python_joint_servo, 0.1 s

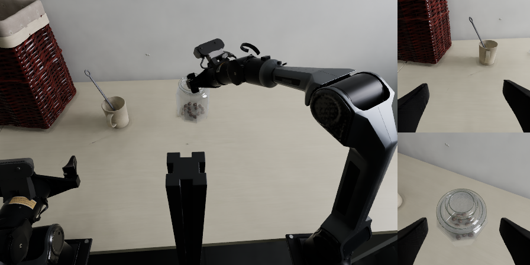R joints 28 109 -79 2 12 -3, 473 -46 196, 69 37 -62, 48 -88 0, 95. L joints 6 1 -1 3 23 -1, 170 325 178, 95 13 -30, 13 -99 -3, 100. Camera -154 -5 651, 66 -3 -75, -3 -100 2
right.servo_j([0.487, 1.910, -1.386, 0.027, 0.212, -0.056])
right.gripper.move(0.095)
left.servo_j([0.100, 0.012, -0.011, 0.054, 0.403, -0.018])
left.gripper.move(0.100)

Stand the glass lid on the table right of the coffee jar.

right.servo_j([0.496, 1.927, -1.408, -0.009, 0.213, -0.016])
